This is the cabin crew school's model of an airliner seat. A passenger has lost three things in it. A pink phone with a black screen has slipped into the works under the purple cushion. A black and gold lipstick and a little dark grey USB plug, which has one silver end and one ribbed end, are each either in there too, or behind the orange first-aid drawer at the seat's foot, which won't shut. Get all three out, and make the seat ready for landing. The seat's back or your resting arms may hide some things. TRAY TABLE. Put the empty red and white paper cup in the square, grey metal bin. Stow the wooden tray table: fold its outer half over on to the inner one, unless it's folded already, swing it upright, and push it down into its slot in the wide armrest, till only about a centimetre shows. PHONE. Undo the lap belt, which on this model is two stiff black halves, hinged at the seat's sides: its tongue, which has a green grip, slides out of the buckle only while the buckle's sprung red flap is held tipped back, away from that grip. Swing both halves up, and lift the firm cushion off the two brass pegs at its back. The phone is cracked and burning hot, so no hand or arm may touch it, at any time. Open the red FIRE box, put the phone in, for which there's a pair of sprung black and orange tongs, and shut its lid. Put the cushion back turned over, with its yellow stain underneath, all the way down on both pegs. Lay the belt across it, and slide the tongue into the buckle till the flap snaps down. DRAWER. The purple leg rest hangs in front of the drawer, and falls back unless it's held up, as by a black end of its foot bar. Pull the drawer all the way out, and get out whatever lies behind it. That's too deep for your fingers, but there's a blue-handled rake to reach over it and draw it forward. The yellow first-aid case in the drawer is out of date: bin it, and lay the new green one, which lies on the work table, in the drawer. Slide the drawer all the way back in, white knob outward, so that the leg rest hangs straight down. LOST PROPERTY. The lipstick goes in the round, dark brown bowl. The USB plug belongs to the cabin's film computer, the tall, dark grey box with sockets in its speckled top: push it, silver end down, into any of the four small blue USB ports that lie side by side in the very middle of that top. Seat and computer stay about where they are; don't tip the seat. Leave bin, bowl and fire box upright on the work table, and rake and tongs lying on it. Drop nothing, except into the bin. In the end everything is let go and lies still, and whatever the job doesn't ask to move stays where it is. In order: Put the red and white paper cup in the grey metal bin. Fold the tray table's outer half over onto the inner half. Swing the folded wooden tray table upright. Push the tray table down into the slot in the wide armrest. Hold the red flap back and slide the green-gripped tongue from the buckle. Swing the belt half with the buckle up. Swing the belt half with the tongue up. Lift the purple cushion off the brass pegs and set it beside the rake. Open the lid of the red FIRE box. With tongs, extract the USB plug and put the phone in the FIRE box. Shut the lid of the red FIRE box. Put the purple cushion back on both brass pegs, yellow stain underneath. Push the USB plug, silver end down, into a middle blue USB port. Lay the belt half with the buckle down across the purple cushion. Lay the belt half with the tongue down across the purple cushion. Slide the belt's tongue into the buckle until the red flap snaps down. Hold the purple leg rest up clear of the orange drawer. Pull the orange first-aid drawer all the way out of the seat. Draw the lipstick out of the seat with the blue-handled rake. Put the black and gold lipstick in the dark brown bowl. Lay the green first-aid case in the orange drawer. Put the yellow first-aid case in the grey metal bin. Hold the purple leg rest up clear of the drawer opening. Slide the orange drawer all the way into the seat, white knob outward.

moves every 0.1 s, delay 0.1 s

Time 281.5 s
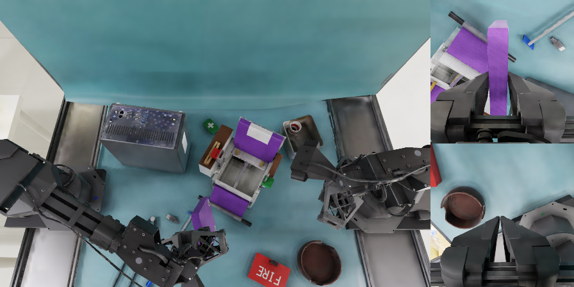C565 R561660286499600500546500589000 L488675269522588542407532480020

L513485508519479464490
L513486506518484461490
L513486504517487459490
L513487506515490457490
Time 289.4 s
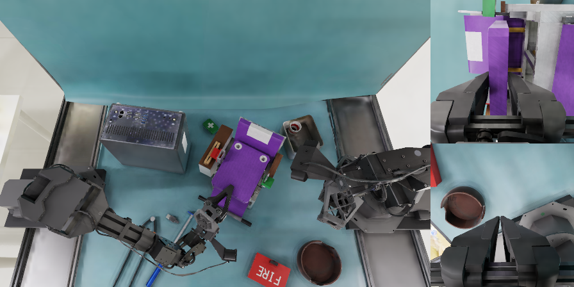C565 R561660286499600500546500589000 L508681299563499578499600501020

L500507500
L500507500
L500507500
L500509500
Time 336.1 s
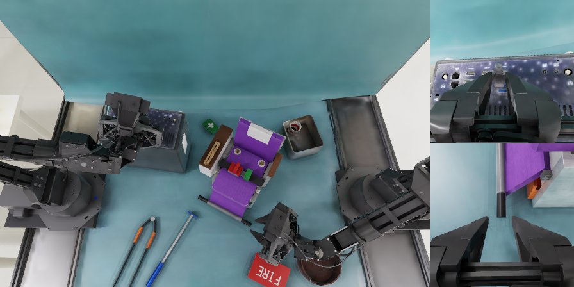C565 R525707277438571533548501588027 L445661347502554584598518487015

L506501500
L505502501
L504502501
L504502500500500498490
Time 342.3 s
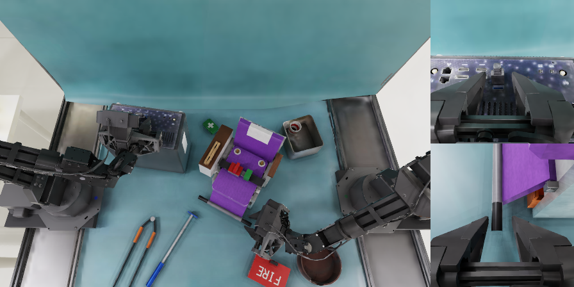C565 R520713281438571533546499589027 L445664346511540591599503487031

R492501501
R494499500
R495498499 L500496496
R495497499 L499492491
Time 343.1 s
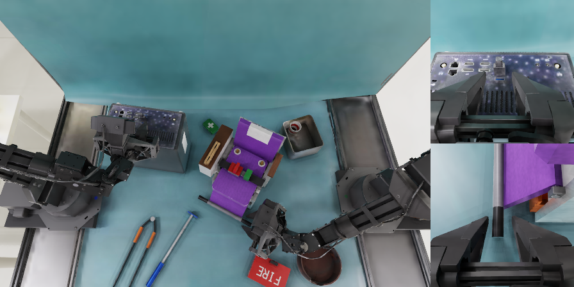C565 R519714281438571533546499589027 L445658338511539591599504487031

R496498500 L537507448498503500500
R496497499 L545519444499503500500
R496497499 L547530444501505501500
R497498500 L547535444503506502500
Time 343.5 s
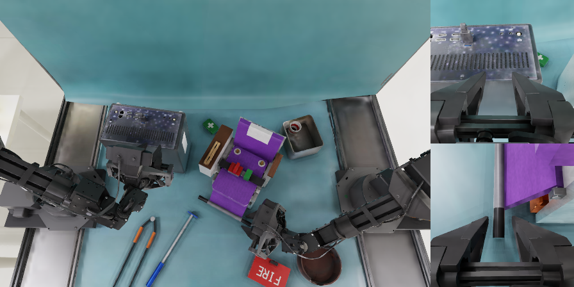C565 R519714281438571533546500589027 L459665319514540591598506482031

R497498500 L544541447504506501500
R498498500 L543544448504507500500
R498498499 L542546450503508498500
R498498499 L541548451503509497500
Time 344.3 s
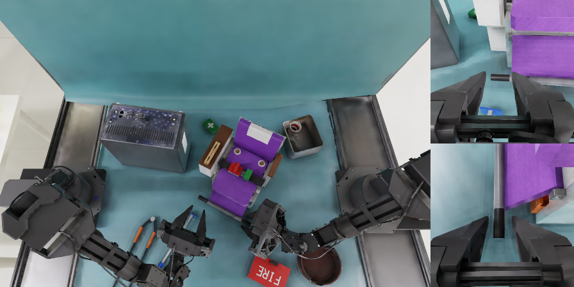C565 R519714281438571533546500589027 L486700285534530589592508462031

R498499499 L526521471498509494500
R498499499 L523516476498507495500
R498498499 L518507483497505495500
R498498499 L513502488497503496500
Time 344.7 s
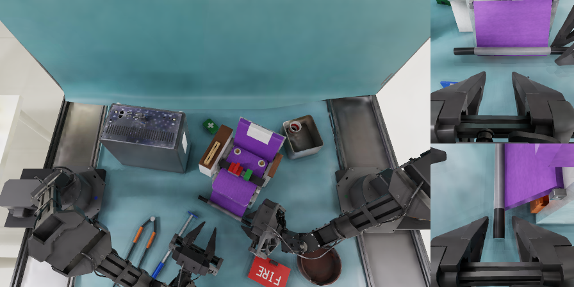C565 R519714281438571533546500589027 L493709277543529585588504454031

R498499499 L508496492498502497500
R498498499 L505493495498500497500
R498498499 L505492496498500497500
R498498499 L504491497498500497500
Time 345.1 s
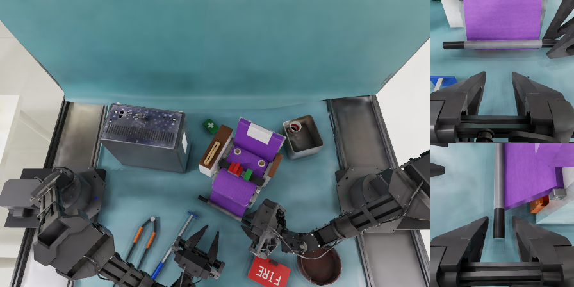C565 R519714281438571533546500589027 L494710276545529585588504452031

R498498499 L504491497498500497500
R498498499 L504491497498500498500
R498499499 L504491497
L504491497
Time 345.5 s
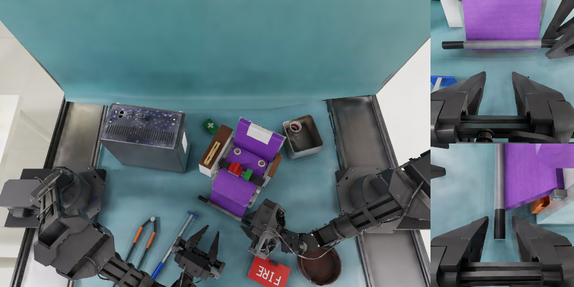C565 R518713281437571533546500589027 L494710276545529584588503452031

L504491497498499498500
L503491497
L502492498
L502492499
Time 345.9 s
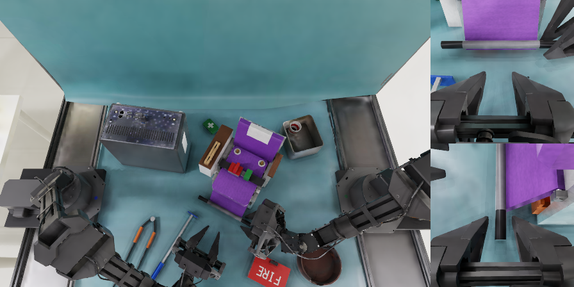C565 R518713281437571532546500589027 L495710276545529584588502452031

L502492499
L502493498
L502492499
L502492499
L502493499
L502493498
L502492499
L502492499
L502492499
L502493498
L502492498
L502493499
L502493498
R499499500500500500481 L502493499
R500500500500500500481 L502493499
R498496497500500500490 L502494499
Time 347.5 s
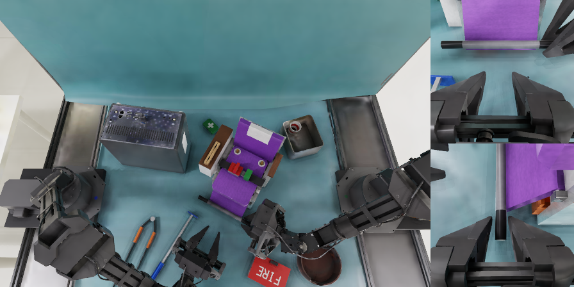C565 R518713281437571533547501589012 L495710276545529584588502452031

R497493494 L502493499
R494484489500500502500 L502494498
R491475484501499503500 L501494499
R490465483501499505500 L501494499
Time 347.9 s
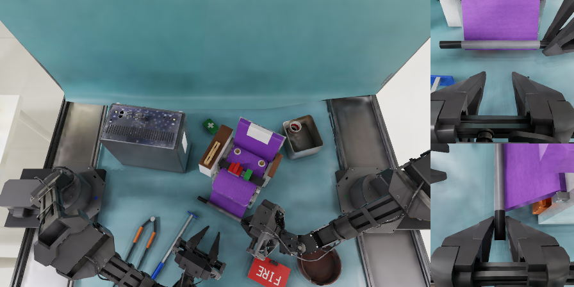C565 R517711279438571534547499588012 L495710275545529584588502452031

R491459485501499507500 L502494499
R495457492501500507500 L502494499
R498458497502500506505 L501494499
R500464501501500505500 L502493498
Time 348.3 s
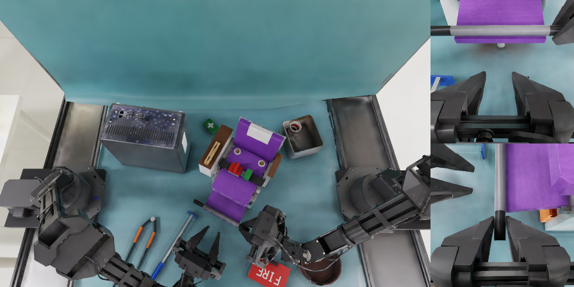C565 R515699275434567534546500589012 L495710275545529584588502452031

R501472503501500503500 L502494499
R501482503 L502494499
R501489502 L502494499
R500492501 L502494499
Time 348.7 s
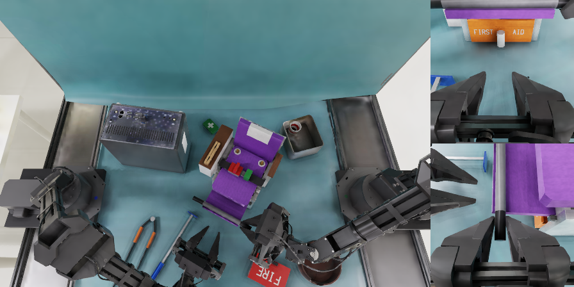C565 R515694276433565535546500589012 L495710275545529584588502452031

R500493501 L501494499
R500494501 L501494499
R500494501 L501495499
R500494500 L501496499
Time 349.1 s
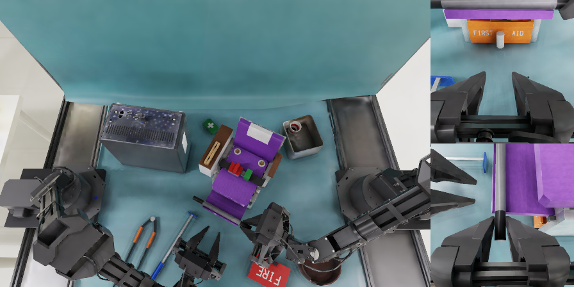C565 R515694276433565535547500588012 L495709275545529584588502452031

R500494500 L501497500
R500494500 L501497500
R500494500 L500497500
R500494501 L501497499
R500495500 L501497500
R499496500 L500497500
R499496499 L500497501
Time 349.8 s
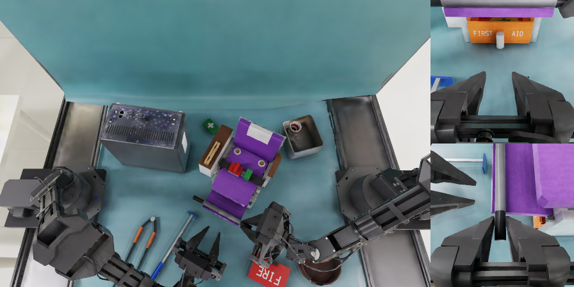C565 R516693276433565535547500588012 L495709275545529584588501453031

R499496499 L500497500
R499497500
R499497500
R499497500
R499497499
R499497499
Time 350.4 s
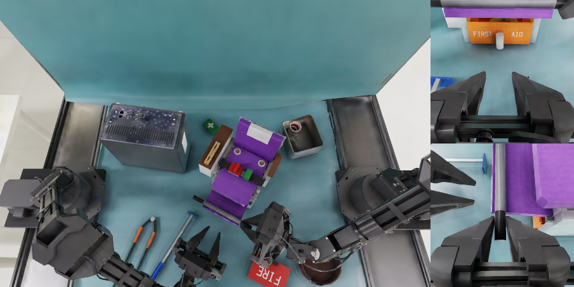C565 R516693276433565535547500588012 L495708275545529584588501453031

R499497500
R499497499
R499497499
R499498500
R499498500
R499497500 L502502505
R499497502 L504504509
R499497502 L510507519
R499498502 L514511530
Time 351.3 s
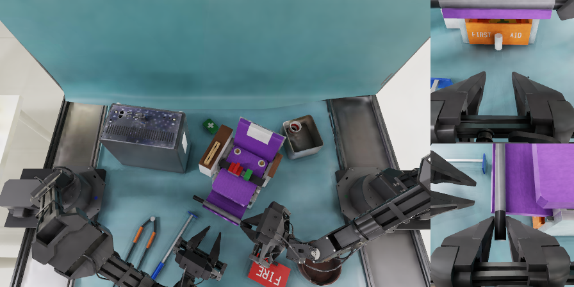C565 R516693276433565535547500588012 L497708276546530584587501452031

R499498502 L516513537
R499498502 L515514537
R499498502 L513514533
R499498502 L511514528
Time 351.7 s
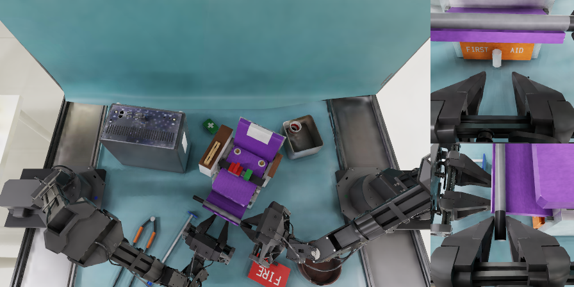C565 R516693276433565535547500588012 L503710288546530584588499452031

R499498502 L509513525
R499498501 L509512523
R499498502 L506512519
R499498502 L504511516
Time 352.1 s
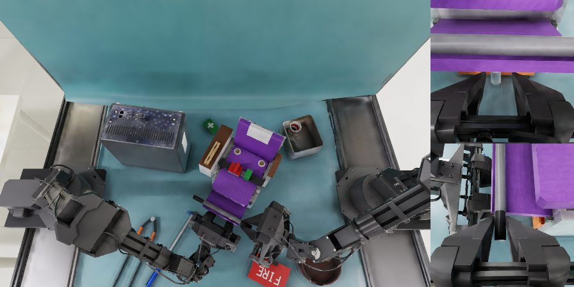C565 R516693276433565535547501588012 L506711295546529584588500452031

R499498502 L501510510
R499498502 L499510505
R499498501 L498510504
L498510504
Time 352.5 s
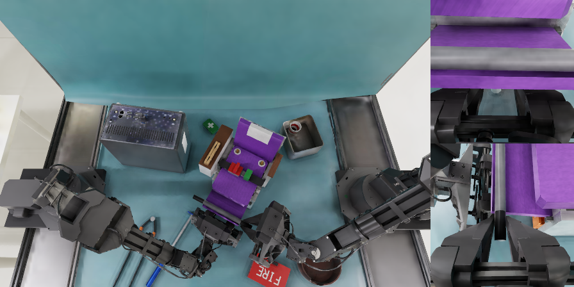C565 R516693277433565535547501588012 L507711296546529584588499452031

L498510503
L498510503
L498510503
L498510503
L498510504
L498507503
L499504503
L499502502
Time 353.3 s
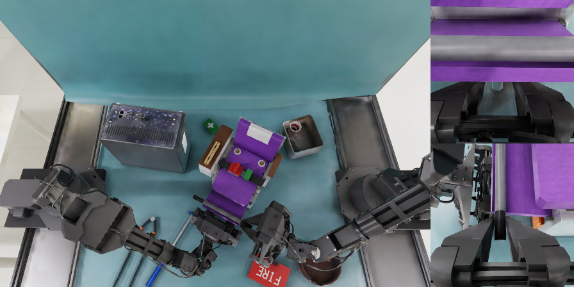C565 R516693277433565535547501588012 L507713297546529584588501452031

L499502501
L499502501
L499502501
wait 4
R501499501 L500500501
R502500501 L500499502
R502500501
R502501501
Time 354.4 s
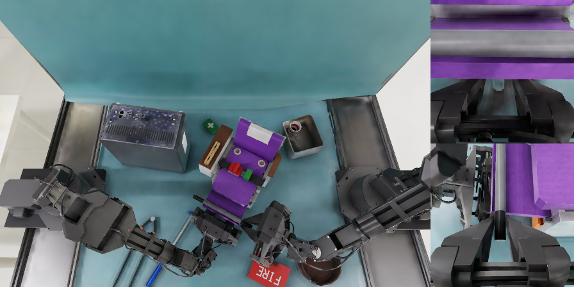C565 R516692277432564535546501589012 L507713297545529584588501452031

R502502500 L501498499500501499475
R502503500 L500499499500501499475
R502503500 L500499499500500500487
R502503500 L500499499500500500495
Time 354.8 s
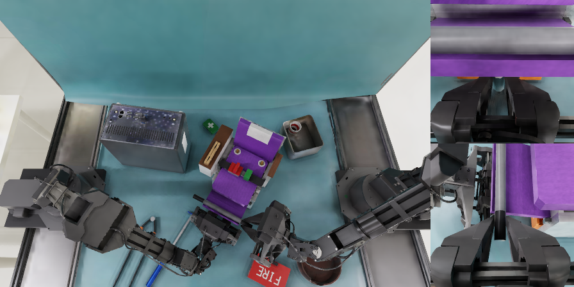C565 R516692277432564535546500589012 L507713298546529584588501452013

R501502500 L501498499500500500495
R501502500 L501498499500500500494
R501502500 L499499496
R501502500 L497499492
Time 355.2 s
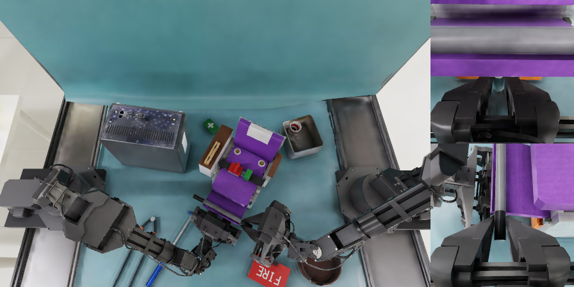C565 R516692277432564535546500589012 L507713298546529584588501452013

R501502500 L492498484
R501502500 L489498477
R501502500 L486498472
R501502500 L485498471
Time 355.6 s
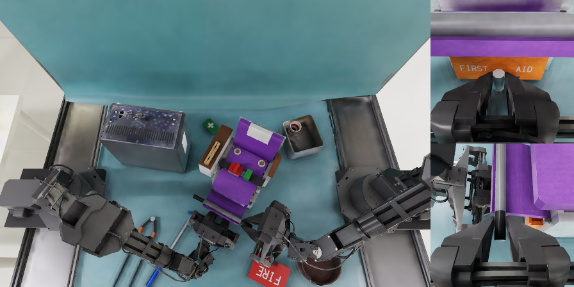C565 R516692277432564535546500589012 L504713292545529584588501452013

R501502500 L486497471
R501502500 L486497472
R501502501 L486497470
R501502500 L487497471
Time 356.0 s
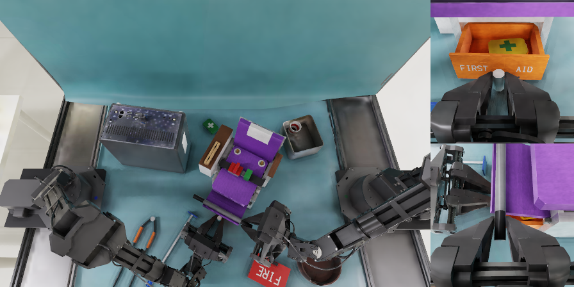C565 R516692277432564535546501589012 L499713284546529584588502452013

R501502500 L486495468499502499490
R501502501 L484495465499504499490
R501502501 L481492460499506499490
L478489458499508498490
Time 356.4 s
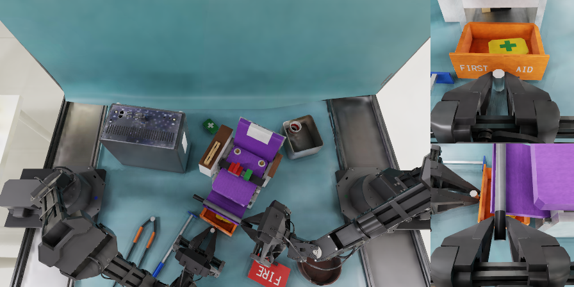C565 R516692277432564535546501589012 L493713274548529583586503449013

R501502500 L477489458499509498490
L478489459499508499490
L479490461499508499490
R501502500 L479492463499508499490
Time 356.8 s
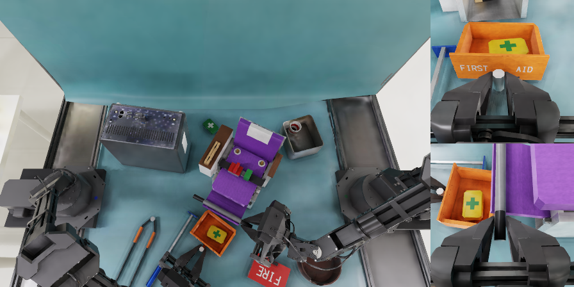C565 R516692277432564535546501589012 L485713260556529577580503441013

L479493463499508499490
L478493463499507498490
L478494463499507498490
L479494462498507499490
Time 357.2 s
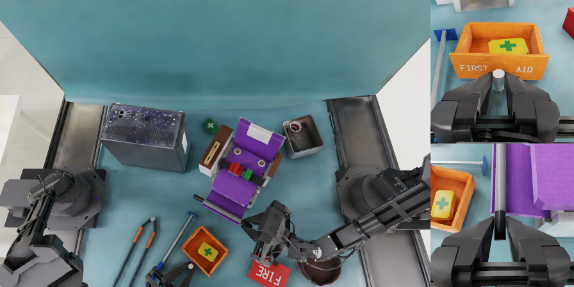C565 R516692277432564535546501589012 L478712249563529572575503434013

L486499471498506499490
L491504480498504499490
L496506489
L499506494
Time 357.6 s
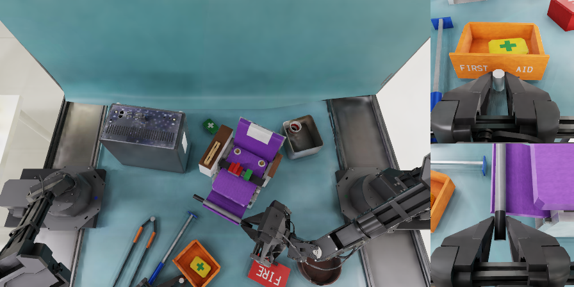C565 R516692277432564535546501589012 L474713243567529568571502430013

L500503494
L500501495
L500501494
L500500495
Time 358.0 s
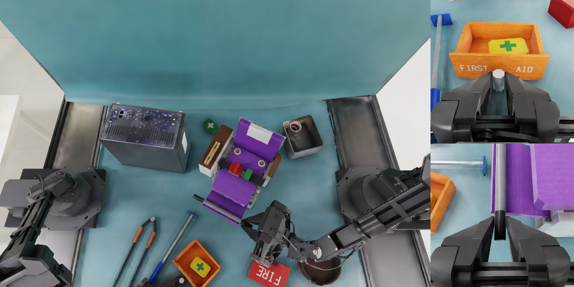C565 R516692277432564535546501589012 L474714242567529568571501430013

L500500495
L500500495
L500500495
L500500495
L500500496
L500500496
L500500496
L500500495
L500500497
L499501497
L499501498
L499501498
L499501498
L499501498
L499501498
L499500498
L499500498
L499500498
L499500498
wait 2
L499500499500500500518
L499500499501500500518
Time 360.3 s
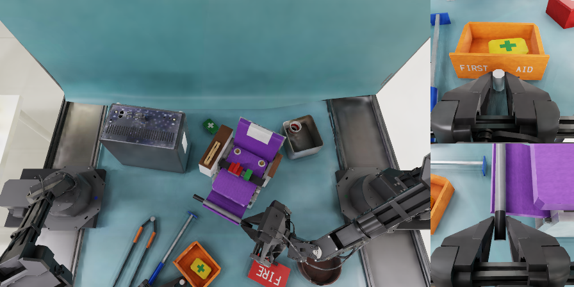C565 R516692277432564535546501589012 L474714242567529568571500430016

L499500499501500500513
hold
L500498502
L501498502
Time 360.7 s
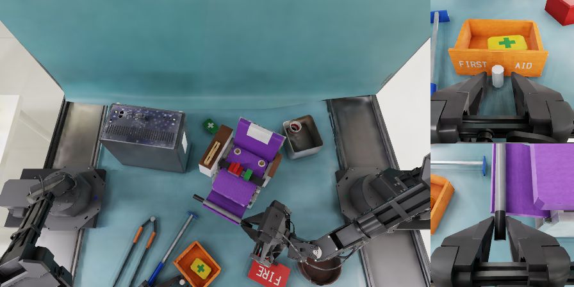C565 R516692277432564535546501589012 L474715241567529568571501429029

L501498502
L500493501
L499489502
L499477500500498500500
L498466499
L509458506502492499500
L519458514505486500500
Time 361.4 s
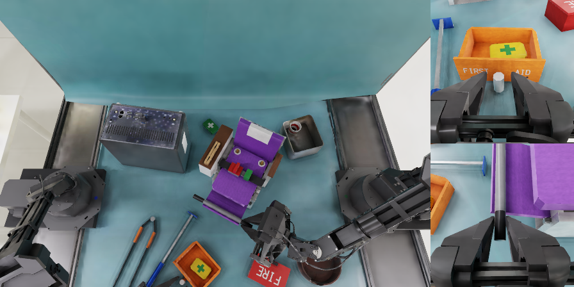C565 R516692277432564535546501589012 L473708240566529570572503431029

L526468525512482493500
L528479535518479486500
L517491529518484486500
L508494519514489487500
